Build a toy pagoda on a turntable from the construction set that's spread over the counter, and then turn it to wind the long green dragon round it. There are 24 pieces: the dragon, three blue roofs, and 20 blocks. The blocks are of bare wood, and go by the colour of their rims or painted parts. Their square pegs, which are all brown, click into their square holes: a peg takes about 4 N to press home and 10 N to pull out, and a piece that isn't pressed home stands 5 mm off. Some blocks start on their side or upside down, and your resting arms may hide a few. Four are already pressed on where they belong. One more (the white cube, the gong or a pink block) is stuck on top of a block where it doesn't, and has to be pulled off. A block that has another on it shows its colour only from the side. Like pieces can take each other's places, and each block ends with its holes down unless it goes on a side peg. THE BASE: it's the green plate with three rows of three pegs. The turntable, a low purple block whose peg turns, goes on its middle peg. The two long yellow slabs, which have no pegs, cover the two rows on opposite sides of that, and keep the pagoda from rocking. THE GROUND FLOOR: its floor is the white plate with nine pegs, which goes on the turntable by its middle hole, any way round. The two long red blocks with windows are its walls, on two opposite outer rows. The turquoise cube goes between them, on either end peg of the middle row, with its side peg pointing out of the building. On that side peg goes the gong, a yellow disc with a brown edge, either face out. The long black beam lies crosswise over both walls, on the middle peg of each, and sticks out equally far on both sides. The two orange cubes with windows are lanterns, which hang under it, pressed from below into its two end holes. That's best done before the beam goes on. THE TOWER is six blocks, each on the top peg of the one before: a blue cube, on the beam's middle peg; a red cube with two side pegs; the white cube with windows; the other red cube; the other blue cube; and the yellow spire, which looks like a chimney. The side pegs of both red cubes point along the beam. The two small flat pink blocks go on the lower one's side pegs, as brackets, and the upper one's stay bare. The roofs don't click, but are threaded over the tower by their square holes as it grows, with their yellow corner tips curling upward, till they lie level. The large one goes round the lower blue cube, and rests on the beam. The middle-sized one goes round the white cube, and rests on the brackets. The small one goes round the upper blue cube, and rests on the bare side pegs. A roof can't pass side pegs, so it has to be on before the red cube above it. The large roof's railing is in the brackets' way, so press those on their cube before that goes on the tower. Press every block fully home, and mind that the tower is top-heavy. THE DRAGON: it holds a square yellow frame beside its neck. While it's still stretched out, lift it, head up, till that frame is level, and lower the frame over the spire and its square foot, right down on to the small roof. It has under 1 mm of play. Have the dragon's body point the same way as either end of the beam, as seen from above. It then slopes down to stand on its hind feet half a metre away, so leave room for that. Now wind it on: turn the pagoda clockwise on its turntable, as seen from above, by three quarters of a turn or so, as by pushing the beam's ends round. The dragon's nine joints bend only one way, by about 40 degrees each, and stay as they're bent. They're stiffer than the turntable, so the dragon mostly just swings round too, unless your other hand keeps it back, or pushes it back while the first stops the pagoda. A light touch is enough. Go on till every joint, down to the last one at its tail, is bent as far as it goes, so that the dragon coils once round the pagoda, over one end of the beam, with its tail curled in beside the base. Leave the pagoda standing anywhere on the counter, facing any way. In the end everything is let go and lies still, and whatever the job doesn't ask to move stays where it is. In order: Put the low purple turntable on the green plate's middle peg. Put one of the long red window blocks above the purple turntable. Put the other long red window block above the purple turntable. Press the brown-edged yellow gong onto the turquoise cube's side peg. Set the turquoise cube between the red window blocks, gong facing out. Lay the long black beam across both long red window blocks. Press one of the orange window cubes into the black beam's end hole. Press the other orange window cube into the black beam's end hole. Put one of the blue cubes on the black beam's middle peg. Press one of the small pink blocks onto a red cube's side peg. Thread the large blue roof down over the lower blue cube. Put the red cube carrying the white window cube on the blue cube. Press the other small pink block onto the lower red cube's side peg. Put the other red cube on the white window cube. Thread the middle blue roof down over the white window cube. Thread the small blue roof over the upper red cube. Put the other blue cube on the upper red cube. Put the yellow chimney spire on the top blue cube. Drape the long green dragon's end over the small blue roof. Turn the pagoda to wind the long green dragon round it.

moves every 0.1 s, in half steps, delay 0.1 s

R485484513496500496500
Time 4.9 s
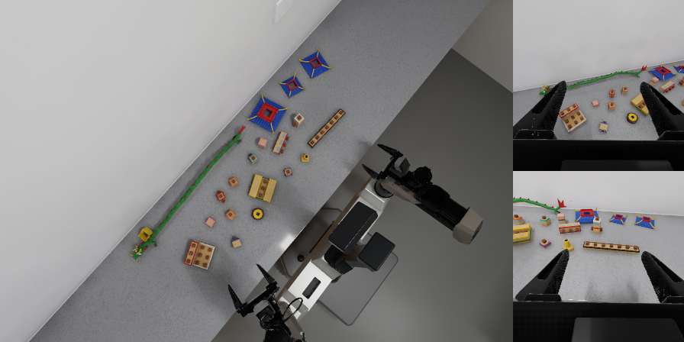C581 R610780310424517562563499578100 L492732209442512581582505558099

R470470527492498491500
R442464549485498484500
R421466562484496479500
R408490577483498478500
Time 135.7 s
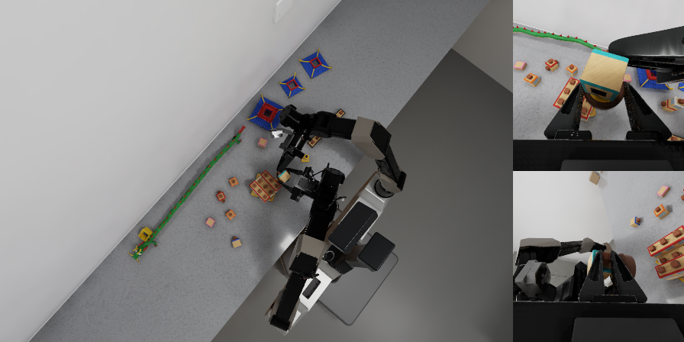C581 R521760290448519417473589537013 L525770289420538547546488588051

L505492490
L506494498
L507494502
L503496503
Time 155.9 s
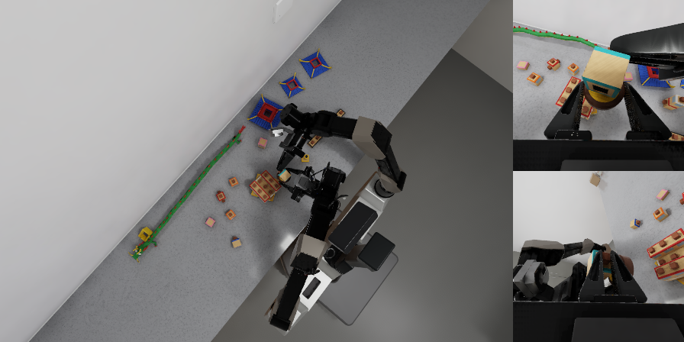C581 R521759291447518417472588537013 L525769289420540546546491588051

R500508497 L490496501
R500506497 L492496497
R501508499 L495496494
R501508499 L499498493
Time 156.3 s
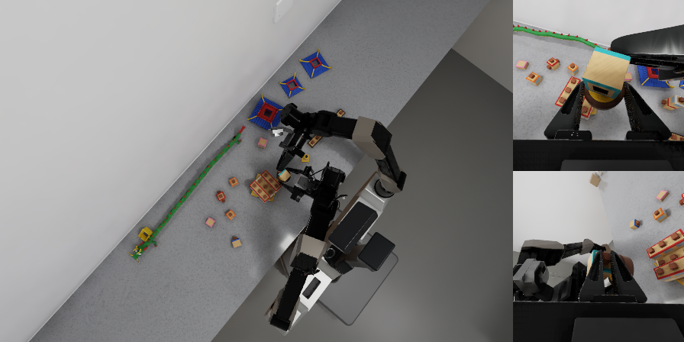C581 R521759291447518417471588538013 L525769289421540546546490588051

R501508499 L502500490
R501508499 L500500494
R501506499 L496500498
R500506497 L493498498
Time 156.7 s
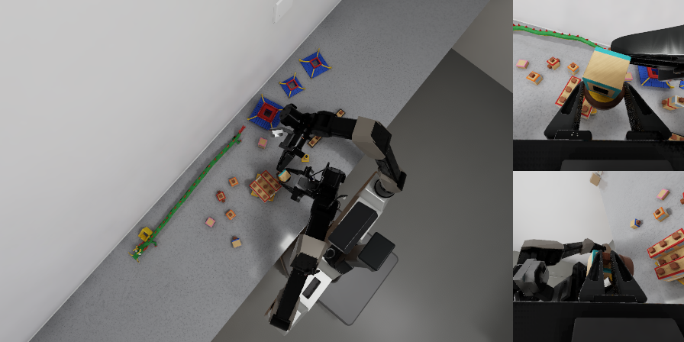C581 R521759291448518417472588537013 L525769288420540545545490589051

R500506497 L496498498
R501506499 L496498498
R501506499 L496498498
R501506499 L496498498
R501506499 L496498498
R501506499 L496498498
R501506499 L496498498
R501506499 L496498498
R501506499 L496498498
R501506499 L496498498
R501506499 L496498498
R501506499 L496498498
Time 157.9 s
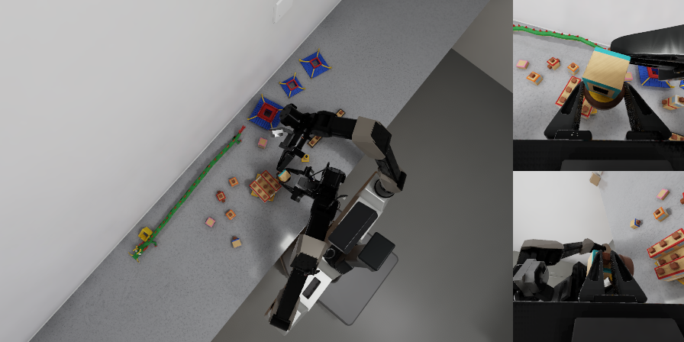C581 R521759291448519417472588537013 L525769288420540545545490589051

R501506499 L496498498
R501504499 L496498498
R501504499 L496498498
R501504499 L496496498
R500504500 L495498497
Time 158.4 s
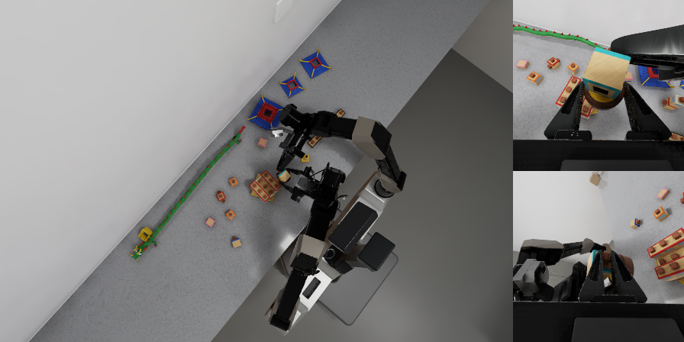C581 R521759291448519417472588537013 L525770288420540545545490589051

L493496498
L490496501
L492494500
L496496496
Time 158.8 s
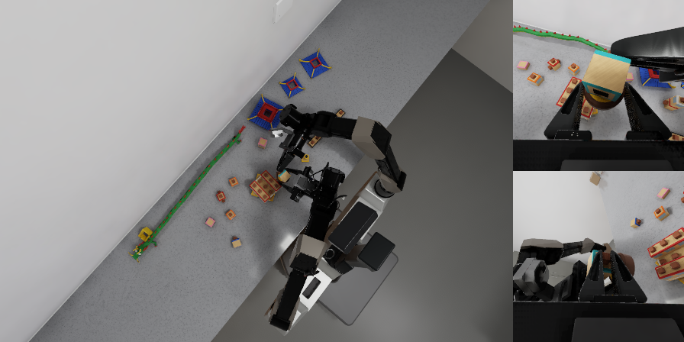C581 R521759291448519417472589537013 L525769288420540545546491588051

L502496493
L505498493
L503498497
L503498500
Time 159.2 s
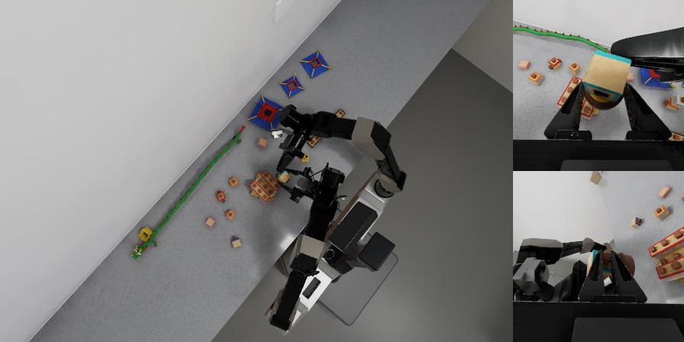C581 R521759290449519416472589537013 L525770288420540545545491589051

L501498501
L499496501
L500496500
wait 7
L502500496501498501490
L506502492
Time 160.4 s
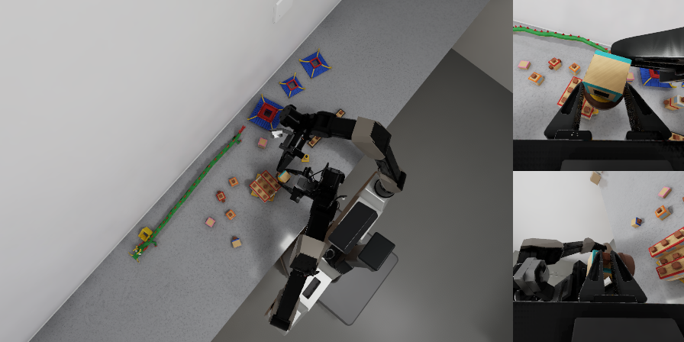C581 R521759290449518416472589536013 L525769288420540545545490589051

L502502496
R499504501 L497500500
R500504503 L497498500
R500504503 L496498498
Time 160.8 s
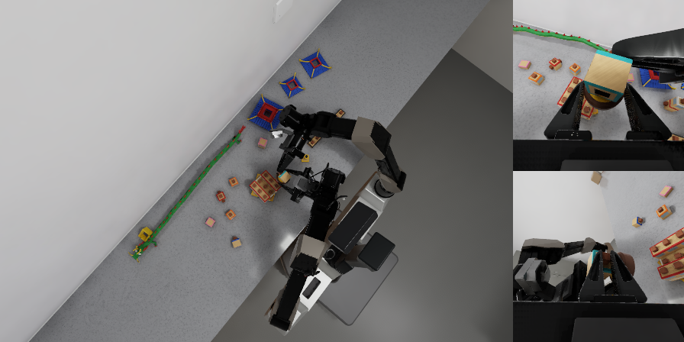C581 R521759290449518416472589536013 L525769287420539545545490589051

R500504503 L500500497
R500504503 L505500493
R500502503 L502500496
R498502504 L500500497
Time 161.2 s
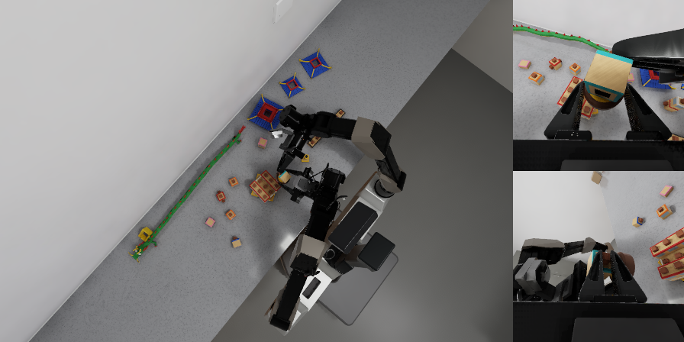C581 R521759290449518416472589536013 L525769287420539545544490589051

R498502504
R498502504
R498502504
R497502503
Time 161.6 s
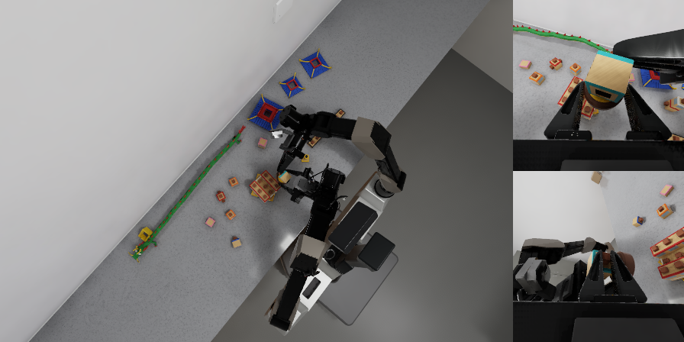C581 R521759290449518416473589536013 L525769287419539544544490589051

R498502504
R498502504
R497502503
R498502504
R498502504
R498502504
R498502504
R498502504
R498502504
R497502503 L501508501
R498502504 L501516501497502500490
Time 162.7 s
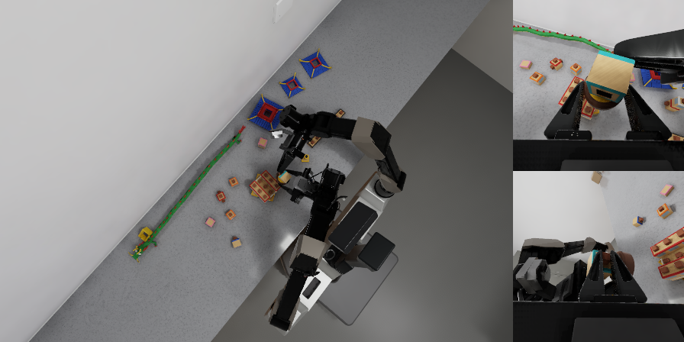C581 R521759290449518416473589535013 L525769287419539544544490589051

R498502504 L504518504
R497500503 L507518505
R497498503 L505516506
R497498503 L504516504
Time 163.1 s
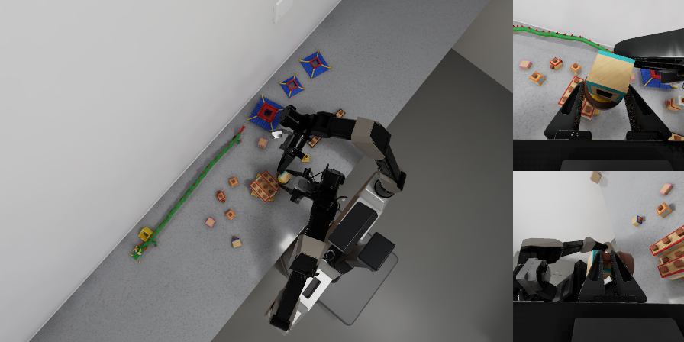C581 R521760290449519416474590536013 L525770287420539545545491589051

R497498503 L504516504
R497498503 L505514503
R497498503 L505514503
R497496503 L504514504
R497496503 L504514504
R497498503 L504514504
R497498503 L504516504
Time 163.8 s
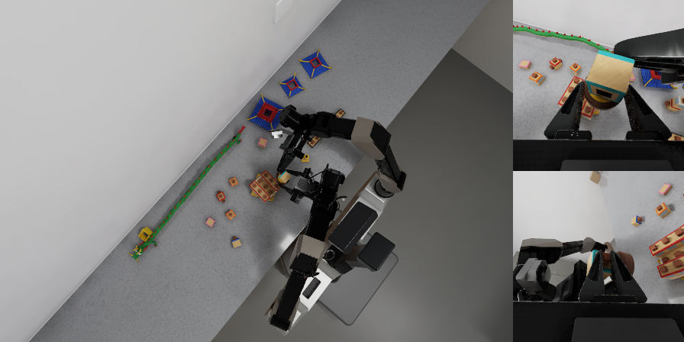C581 R521760290449519416474590536013 L524770287419539545545491589051

R497498503 L504516504
R499498501 L505514503
R497498503 L505516503
L504516504
R497496503 L503514503
R497496503 L504514504
R499496501 L505514503
R499496501 L503514503
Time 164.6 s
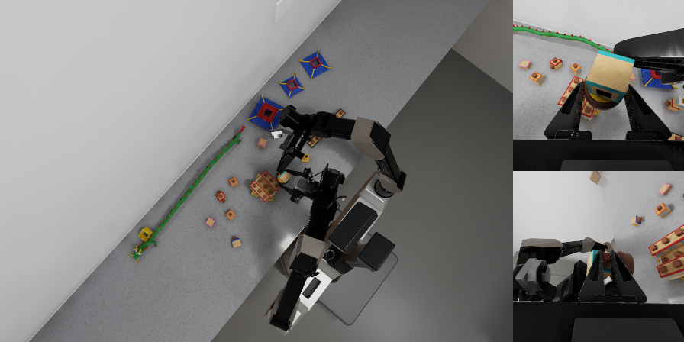C581 R521760290449519416474590536013 L524770287419539544545491589051

R499496501 L505506503
R499496501 L507496502
R499496501 L510498502
L513504502
L507504505
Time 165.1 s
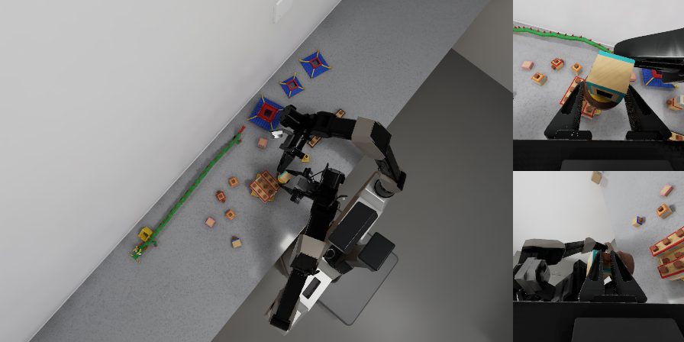C581 R521759290449518416473589536013 L524770287419540544544492589051

R497502503 L502504509
R497502503 L502504506
L503504500
L507504499
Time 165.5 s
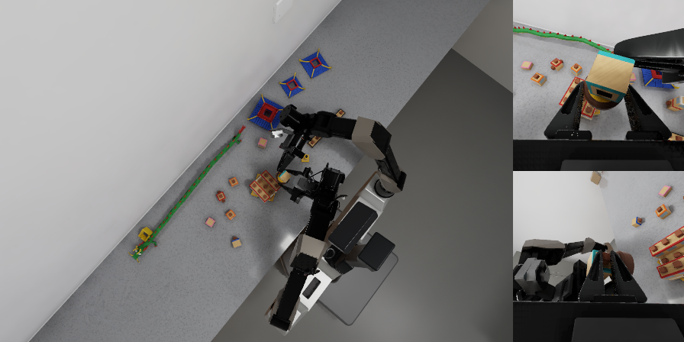C581 R521759290449518416473589536013 L524770287419540544545492589051

L511504498
L510504502
L508504506
L507504507
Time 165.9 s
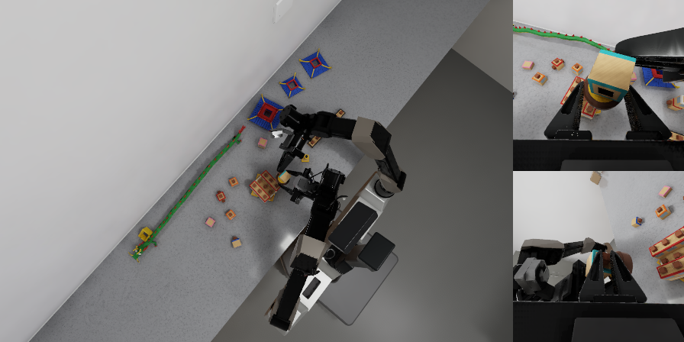C581 R521759290449518416473589536013 L524769287419540544545492589051

L507506505
L507506505
L507506505
L507504505
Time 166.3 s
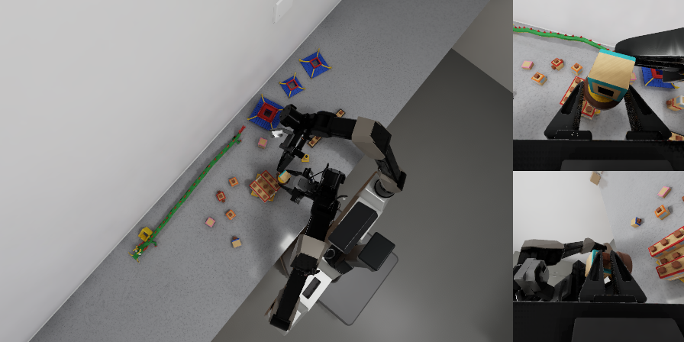C581 R521759290448519416473589537013 L525769287419540544545492589051

L507504505
L507504505
L507506505
L507506505
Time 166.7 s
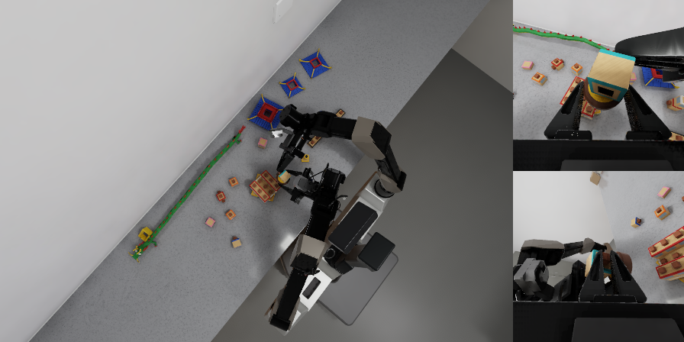C581 R521759290448519416473589537013 L525769287419540544545492589051

L507504505
L507506505
L507506505
L507506505
L506504500499504490490
L507504496497506481490
L506504495498504486490
R504492496497498503495 L506506498
R507474496498498507500 L505524503493502498490
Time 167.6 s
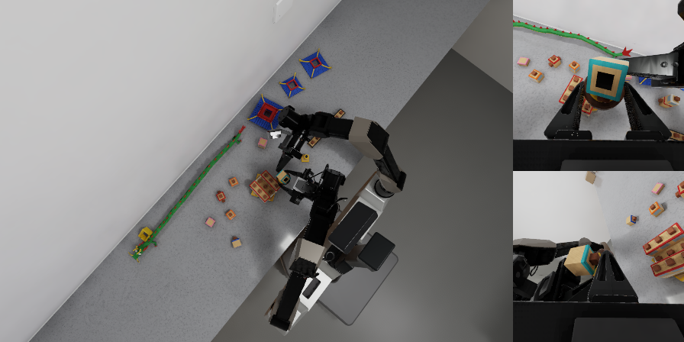C581 R520763291448521417476589538000 L525765286423544546545486588051

R504474496500500506500 L501532507490502501490
R504476496 L502532506489502499490
R504478496500498506500 L505532503489502499490
R504480496500498506500 L508536500490502498490
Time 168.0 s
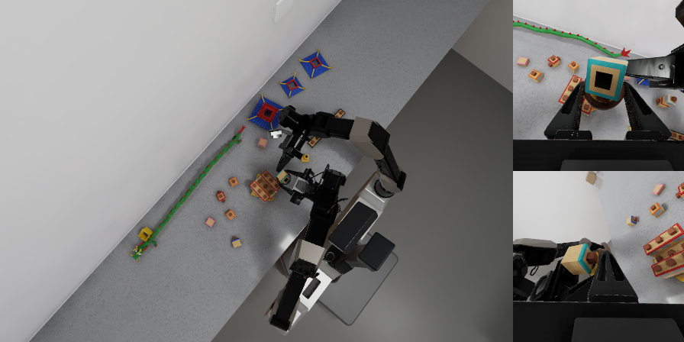C581 R520763291448521417475589538000 L525765286423544546545486588051

R504480496 L513538499492502500490
R504480496 L510536502492502500490
R504478496498498504500 L505534506490504498490
R504480496 L507534505490504498490
